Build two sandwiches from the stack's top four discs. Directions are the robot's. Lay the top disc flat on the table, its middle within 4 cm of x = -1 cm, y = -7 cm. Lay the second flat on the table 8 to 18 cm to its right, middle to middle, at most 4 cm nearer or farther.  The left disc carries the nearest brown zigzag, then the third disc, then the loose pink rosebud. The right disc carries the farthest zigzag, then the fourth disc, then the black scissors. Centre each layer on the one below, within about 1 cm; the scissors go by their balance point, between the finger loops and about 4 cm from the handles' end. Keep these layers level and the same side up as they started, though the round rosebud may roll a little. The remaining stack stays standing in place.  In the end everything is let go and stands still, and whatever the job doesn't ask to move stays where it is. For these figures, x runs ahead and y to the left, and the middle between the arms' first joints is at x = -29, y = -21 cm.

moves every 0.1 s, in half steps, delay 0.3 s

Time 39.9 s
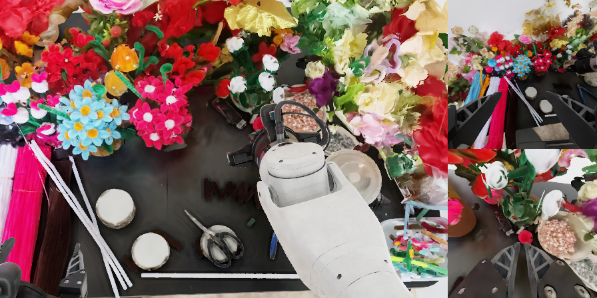C571 R512756342486580559597500524011e543658246 L437705285508562578599500489082e435627166

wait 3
R500502516
R498506532500498500500
R495506544
R495506544498496502500
R495510528
R500512514
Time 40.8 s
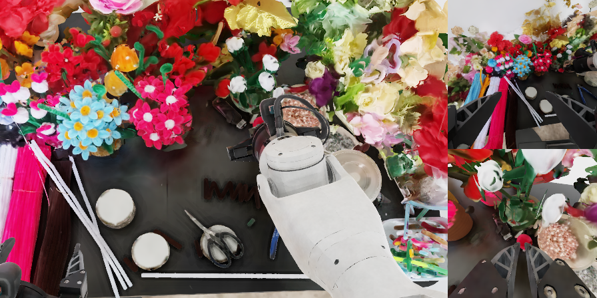C571 R512757347486579559597499525011e542654254 L437705285508562578599500489082e435627166

R502512500
R502508496
R501508492
R499508492
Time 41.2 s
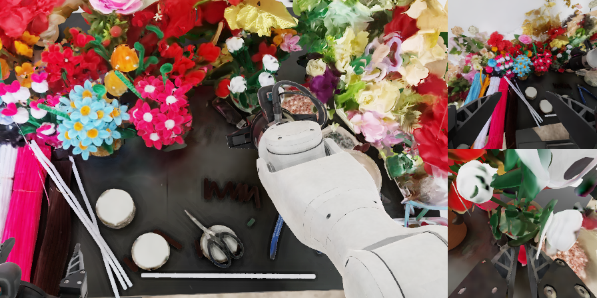C571 R511759351484580558597500526011e539648266 L437705285508562578599500489082e435627166

R500506486500502500500
R500504480500504500500
R500502468500506500500e518554413
R504502462502508500500
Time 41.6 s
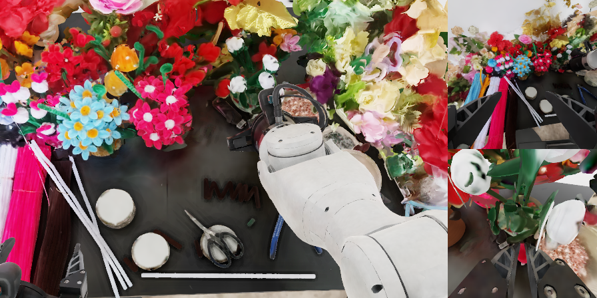C571 R512760350485580559597500525011e539648265 L437705285508562578599500489082e435627166

R502502466500506500500
R503502470498506500500
R504494482
R503486490500504500500
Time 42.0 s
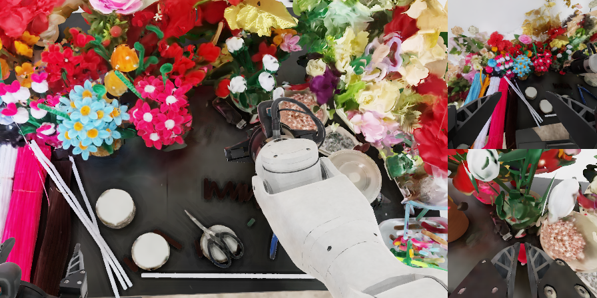C571 R511760344487580559598500521011e541654254 L437705285508562578599500489082e435627166

R505478492500504500537
R506478485496504500537
R505488489498502500523
R502496496500500500505
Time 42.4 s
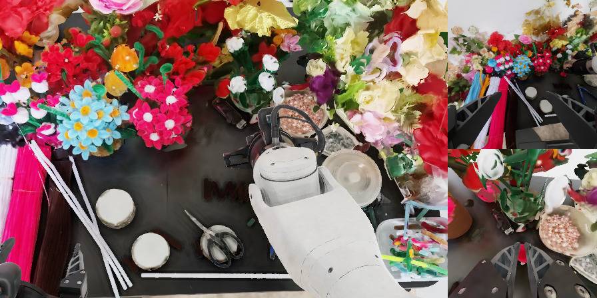C571 R511758341489580559598500518025e541657247 L437705285508562578599500489082e435627166

R504502498
hold
hold
hold
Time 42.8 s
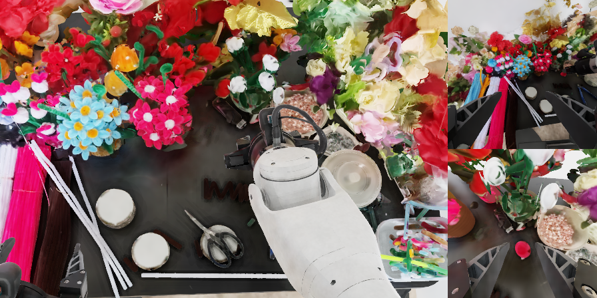C571 R512756340490581558599500517048e542658243 L437705285508562578599500489082e435627166

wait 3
R500518498500490500494
R500534498500480500494
R506532499500488498500
R504522502
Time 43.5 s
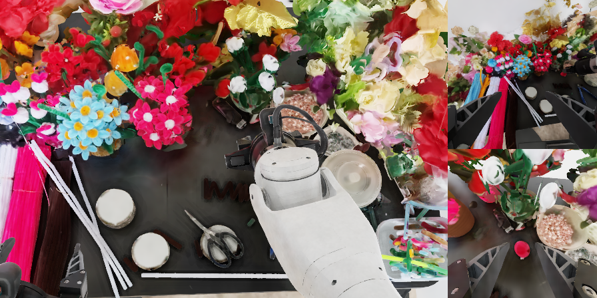C571 R511757339488581558598500520045e542658245 L437705285508562578599500489082e435627166

R498514502
R498508502
R498504502500500502460
R496500502500500502460
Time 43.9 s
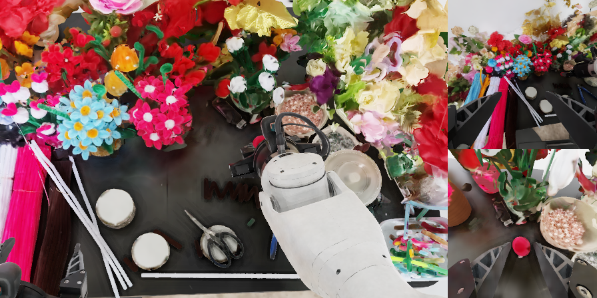C571 R513763339486581557597499525042e543657249 L437705285508562578599500489082e435627166

R498498504500500500473
R498498502500500500487
R498500498500500500489
R498502496500500500492
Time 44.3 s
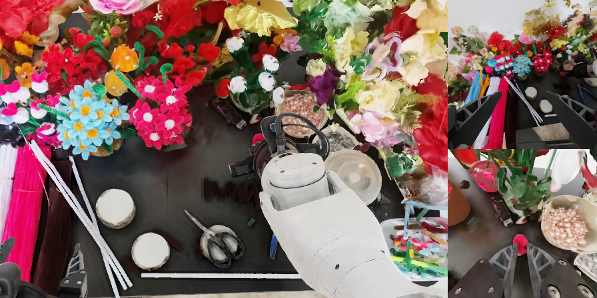C571 R512763340485581557597500526012e543656251 L437705285508562578599500489082e435627166

R500502498498500500492
R500502498498500500492
hold
hold
